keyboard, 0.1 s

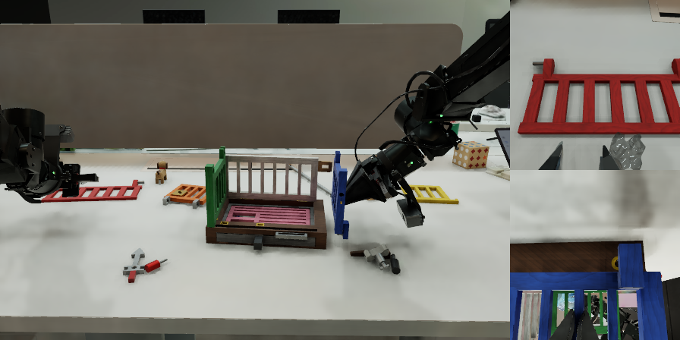R 145 277 661, -76 64 8, -11 -1 -99, 6. L -368 296 774, -6 50 86, 100 1 7, 25. Camera 343, 0 32 95, 100 0 0

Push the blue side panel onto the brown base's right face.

R> x6
